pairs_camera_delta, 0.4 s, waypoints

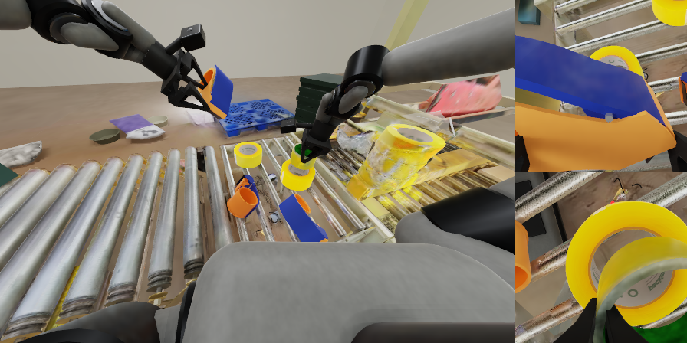R 151 -39 465, -20 68 70, 22 -67 71, 5. L -143 -204 391, 58 28 77, 16 89 -43, 82. Base. Camera 417, 2 -72 -69

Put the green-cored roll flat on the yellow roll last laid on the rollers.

R: position x=-10 y=+12 z=+4 rotation rx=-0.3 ry=-0.7 rz=-0.4 grip=-3 | L: position x=+0 y=+0 z=+0 grip=-39 | base forward=+0 left=+0 turn_left=+0.0
